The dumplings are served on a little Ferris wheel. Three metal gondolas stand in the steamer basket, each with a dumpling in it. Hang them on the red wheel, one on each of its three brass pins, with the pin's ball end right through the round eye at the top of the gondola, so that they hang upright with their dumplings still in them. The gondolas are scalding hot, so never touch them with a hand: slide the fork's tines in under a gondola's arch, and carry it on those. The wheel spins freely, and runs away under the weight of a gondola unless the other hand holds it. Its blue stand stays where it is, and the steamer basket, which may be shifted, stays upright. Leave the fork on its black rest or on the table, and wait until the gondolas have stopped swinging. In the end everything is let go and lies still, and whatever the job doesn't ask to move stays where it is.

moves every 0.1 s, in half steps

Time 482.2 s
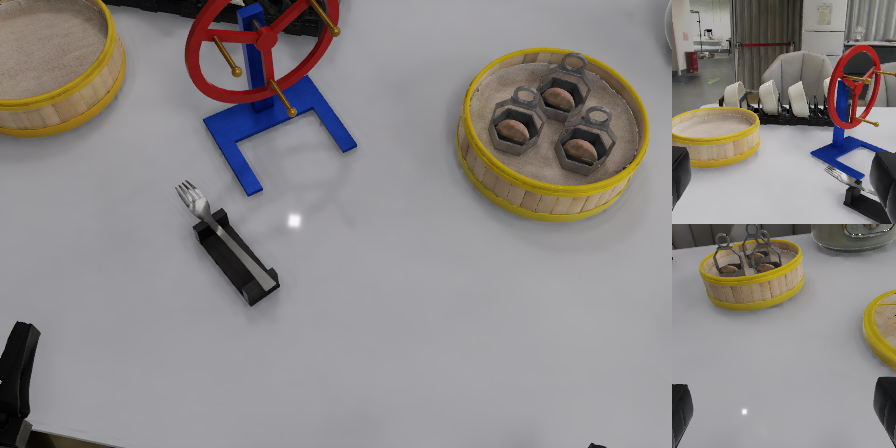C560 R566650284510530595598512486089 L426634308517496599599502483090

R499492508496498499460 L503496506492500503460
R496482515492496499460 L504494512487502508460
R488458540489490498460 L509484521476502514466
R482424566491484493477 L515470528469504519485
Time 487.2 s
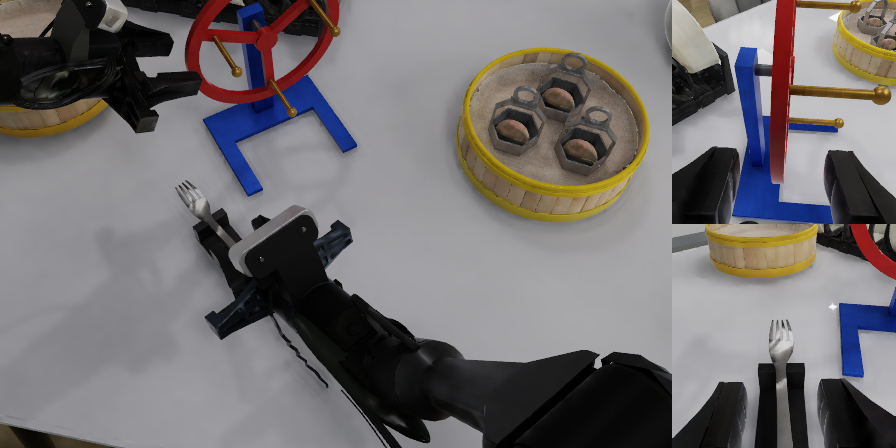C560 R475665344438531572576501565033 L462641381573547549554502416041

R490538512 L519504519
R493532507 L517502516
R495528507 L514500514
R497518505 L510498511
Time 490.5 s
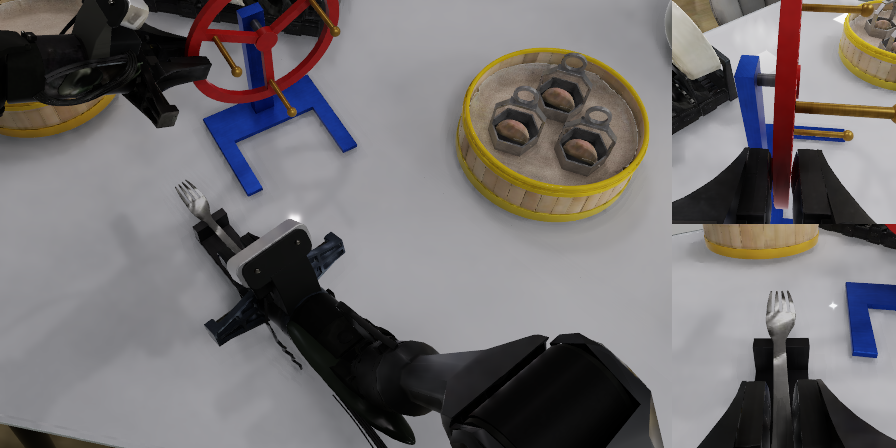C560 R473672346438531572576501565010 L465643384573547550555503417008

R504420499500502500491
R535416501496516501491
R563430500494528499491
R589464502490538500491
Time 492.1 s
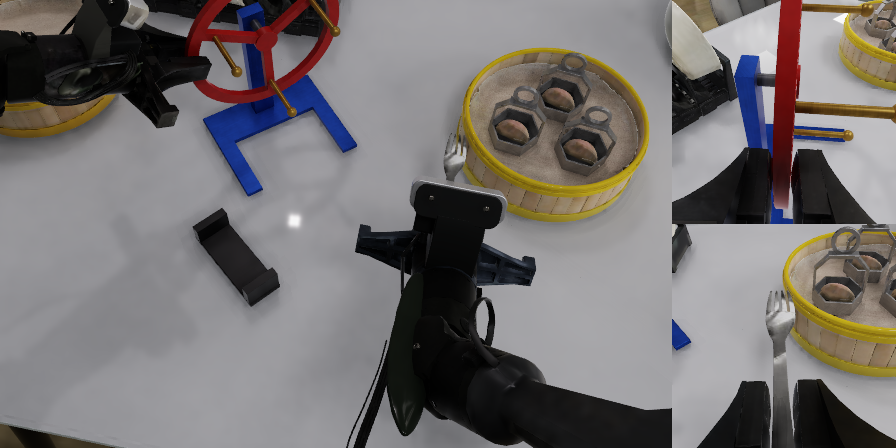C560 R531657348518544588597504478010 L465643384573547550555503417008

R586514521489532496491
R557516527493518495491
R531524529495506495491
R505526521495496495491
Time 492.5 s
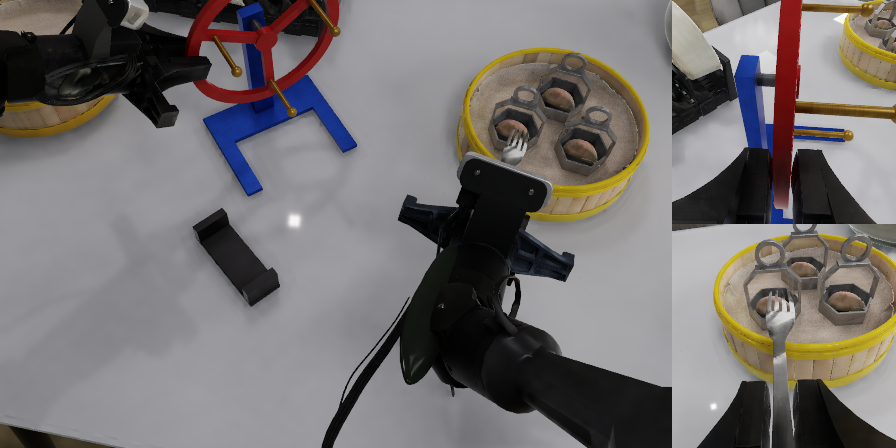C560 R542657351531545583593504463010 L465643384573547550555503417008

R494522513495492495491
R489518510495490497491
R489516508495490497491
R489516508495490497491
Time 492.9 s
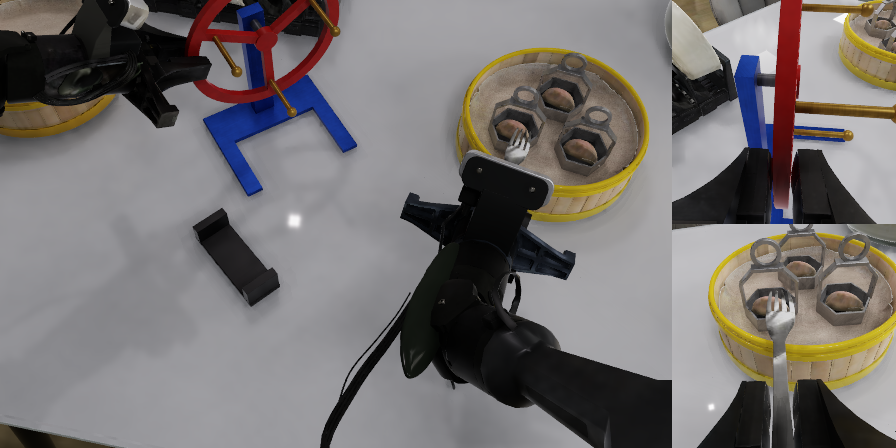C560 R543658352532545583593504462010 L465643384573547550555503417008

R487516508495488497491
R487514506495490497491
R488510504498492498491
R494506501
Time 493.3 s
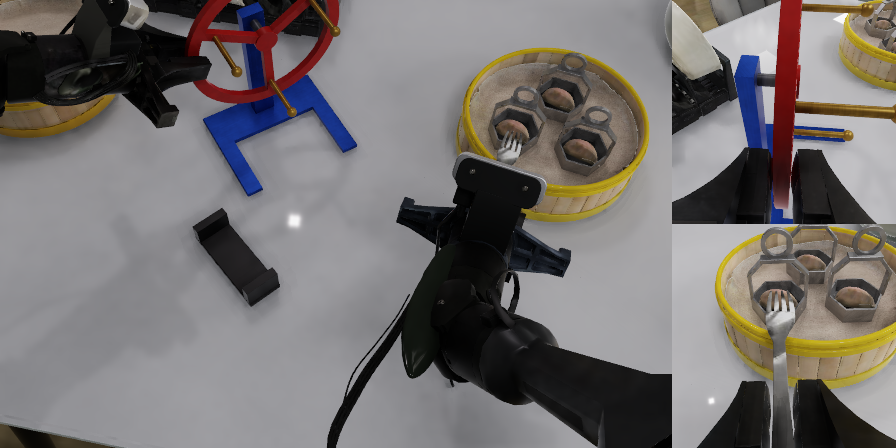C560 R541660353530546583594502466010 L465643384573547550555503417008

hold
hold
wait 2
R505500505
R508500515
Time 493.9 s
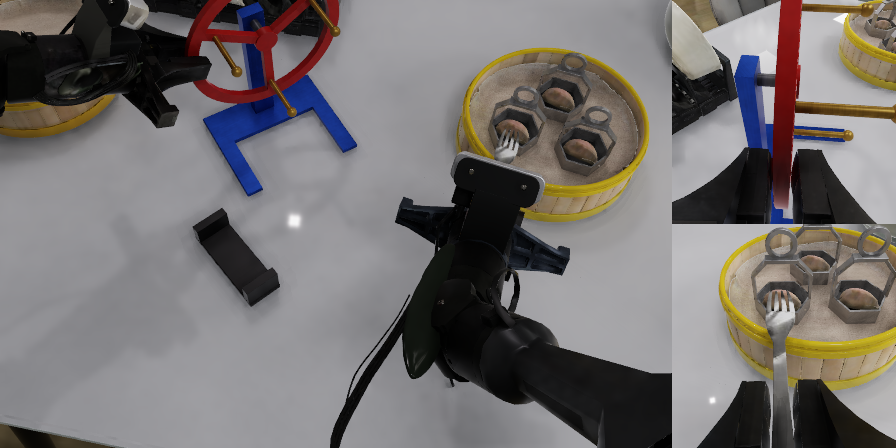C560 R541660353529546584594502467010 L465643384573547550555503417008

R516498534
R518496550500502500491
R520490560
R518488560
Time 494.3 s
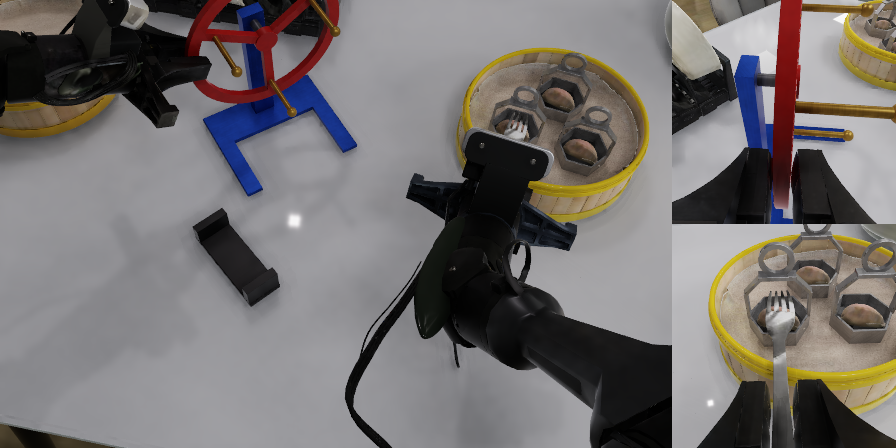C560 R545660361530547583594502466010 L465643384573547550555503417008

R512476539
R505464519
R499448506502500500491
R496432501506500501491
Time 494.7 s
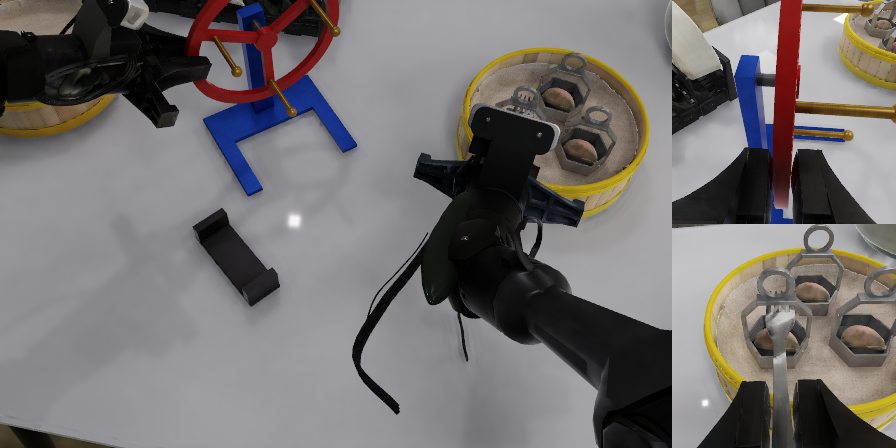C560 R546657365531547583594500465010 L465643384573547550555503417008

R494410499510498500491
R491396497514496500491
R461402486512482500491
R435414474510470500491
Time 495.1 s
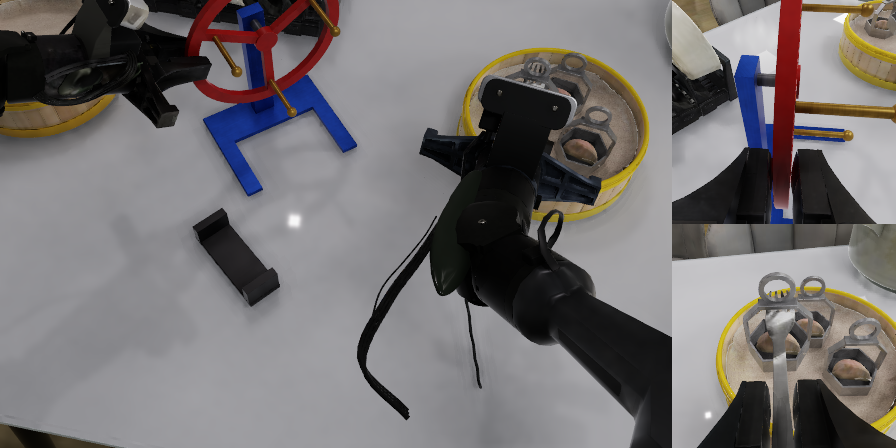C560 R545644364529543586595501468010 L465643384573547550555503417008

R403442465506458499491
R384468458502450500491
R373480455500446500491
R371484456500444500491
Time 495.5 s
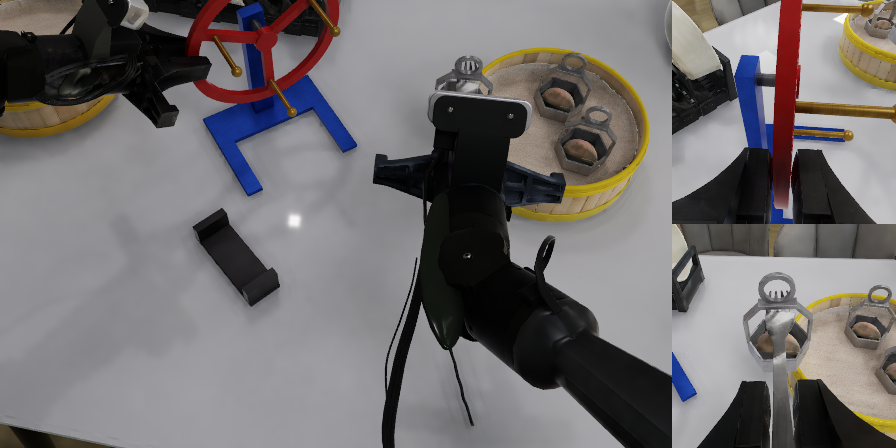C560 R532640358511542590599500488010 L465643384573547550555503417008

R373484455500446502491
R375484455500448502491
R380484458500450502491
R382484460501450504491
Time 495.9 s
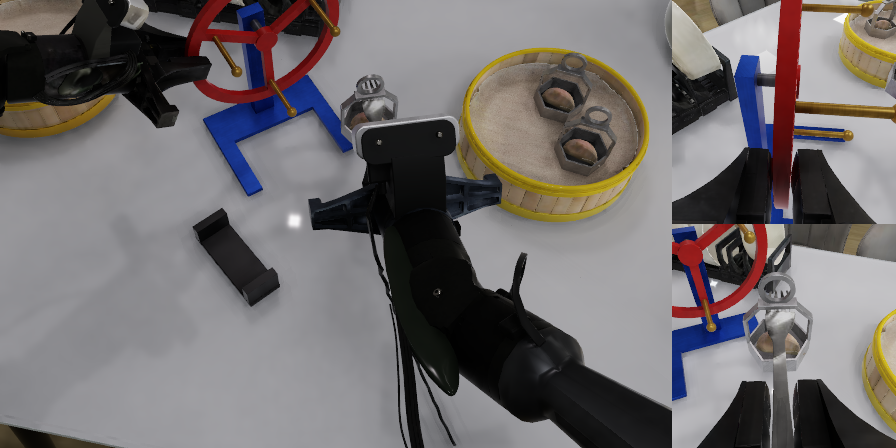C560 R513640352486543589599499516010 L465643384573547550555503417008

R390486471501454504491
R394486483501458504491
R407484499501470504491
R417484511501480506491
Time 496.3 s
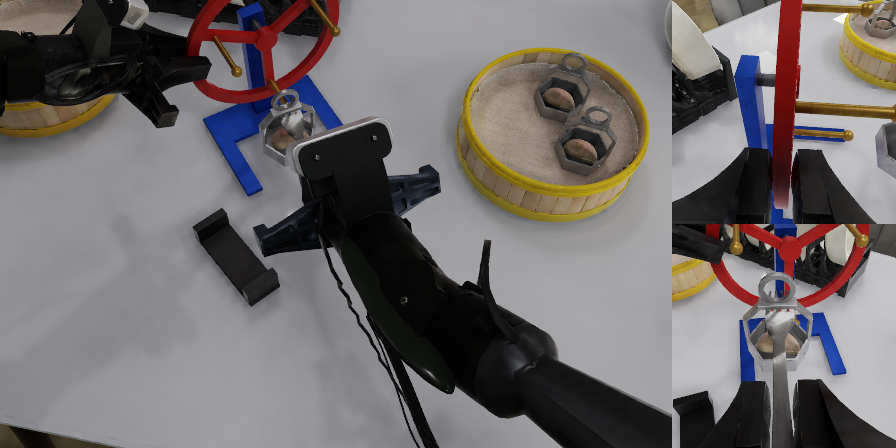C560 R495640349464544582591499541010 L465643384573547550555503417008

R439484514501490506491
R456482513501496506491
R473480506
R484480503501500506491
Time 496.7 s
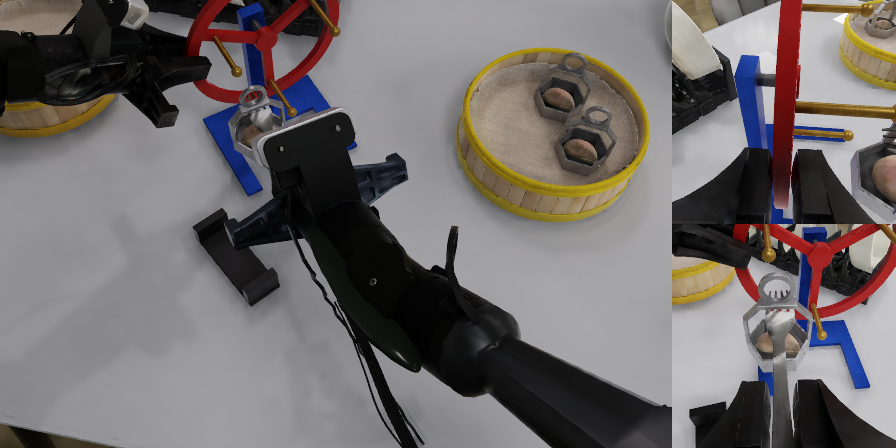C560 R489641352462544581590498544010 L465643384573547550555503417008

R490478500501500508491
R489478498501500508491
R489476498501500508491
R489478498501500508491
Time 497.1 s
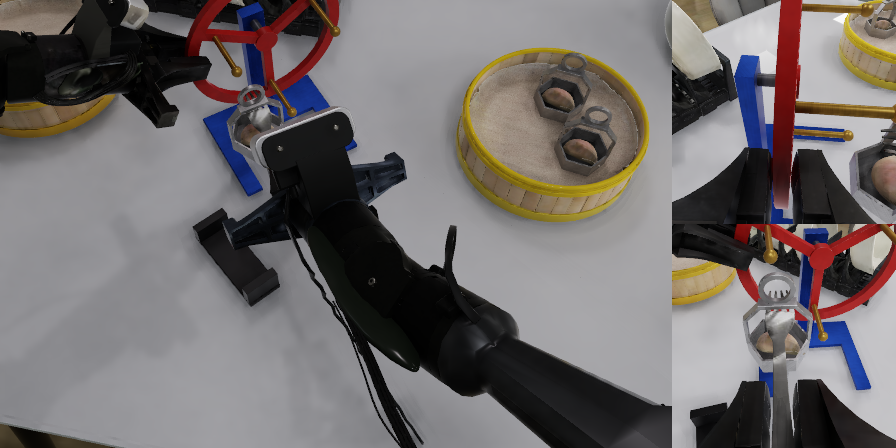C560 R489641352461544581590499544010 L465643384573547550555503417008

R492480499501500506491
R493484497
R498488498
R498492498
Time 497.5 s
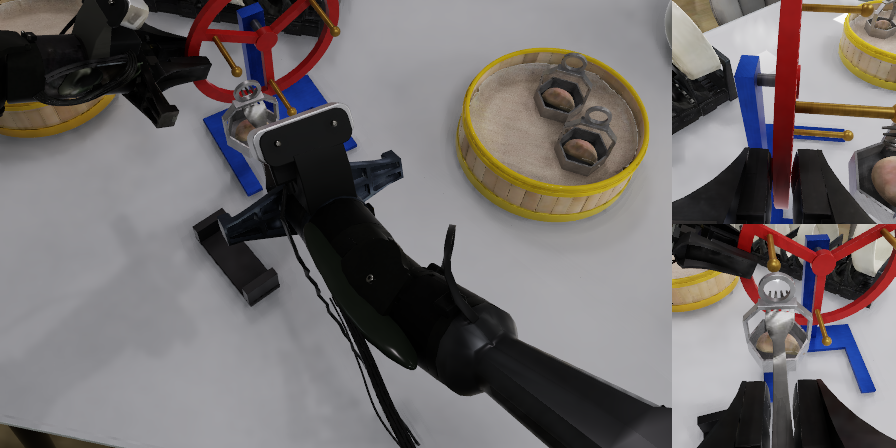C560 R488639352461543581590501543010 L465643384573547550555503417008

R500494498
hold
hold
hold
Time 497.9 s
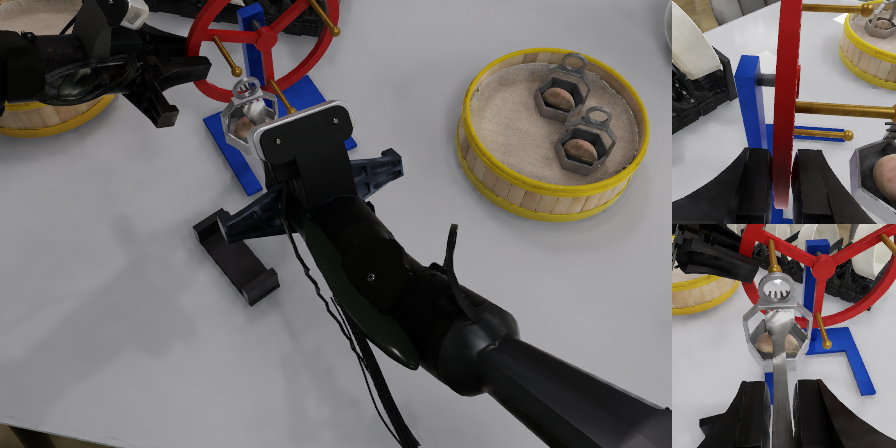C560 R488639352460542581590501543010 L465643384573547550555503417008

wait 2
R497500505
R496496511
R494496513
R494502515
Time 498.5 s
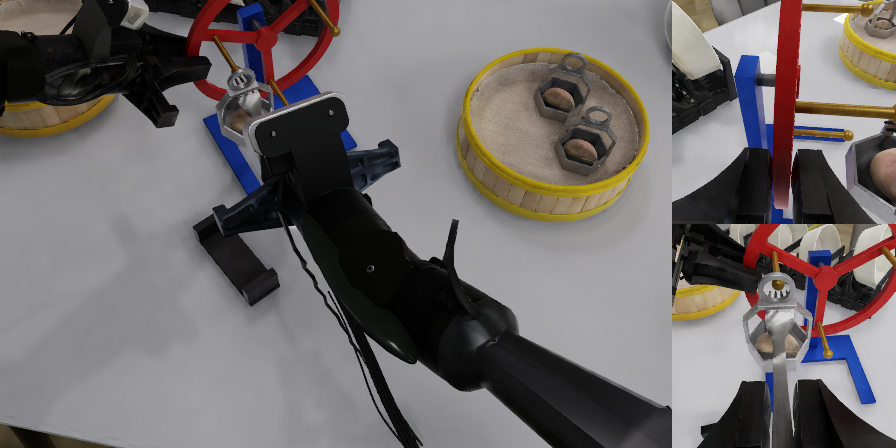C560 R487636353460541582590500544010 L465643384573547550555503417008

R495510509
R497514505
R496512503
R496512503
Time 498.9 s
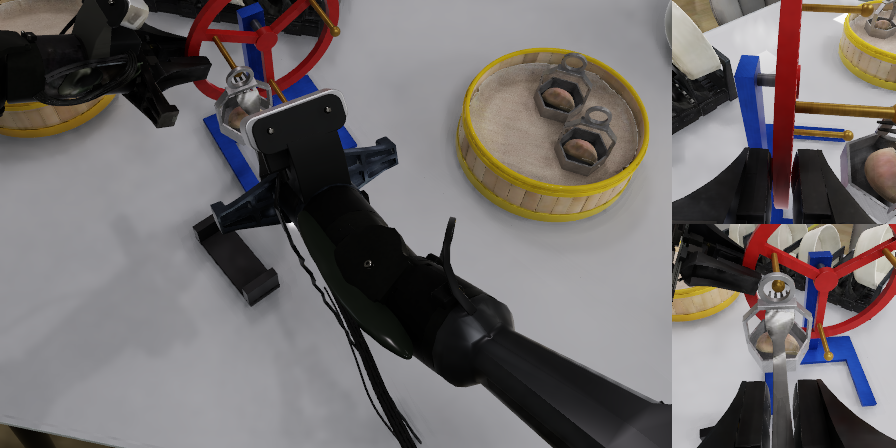C560 R486637353460541582590500544010 L465643384573547550555503417008

R496512503
R498510502
R498508500
R498504500
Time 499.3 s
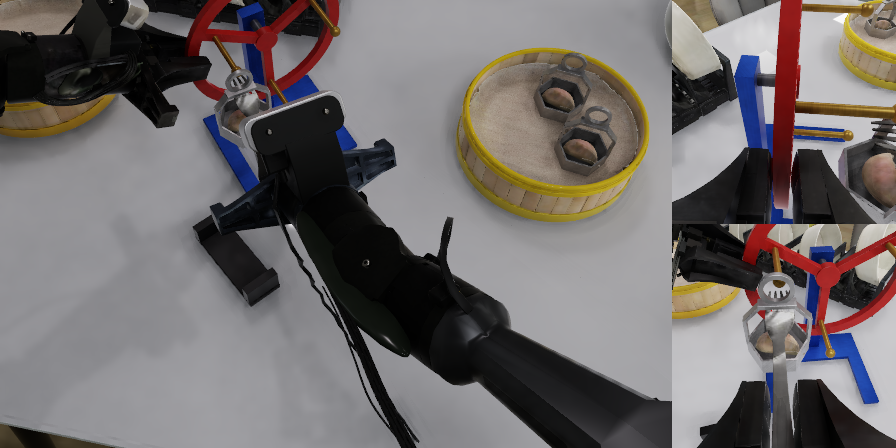C560 R486638353460542581590500544010 L465643384573547550555503417008

hold
hold
hold
R501500506
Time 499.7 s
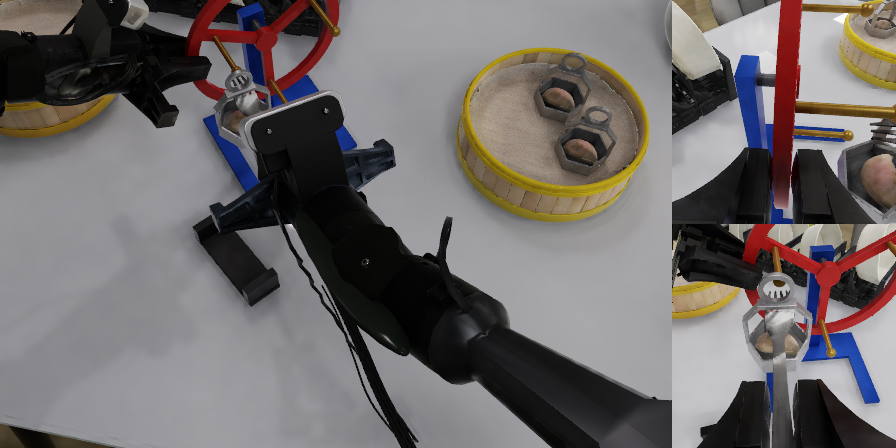C560 R486638353460542581590501544010 L465643384573547550555503417008

R502500510
R501498516
R499500518
R497500521
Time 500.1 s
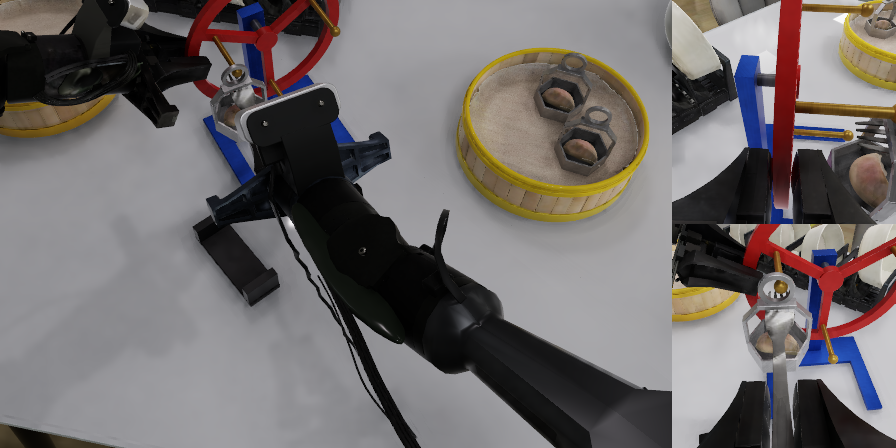C560 R485638356460542581590500544010 L465643384573547550555503417008

R495498519
R498498512
R501498508
R503498504
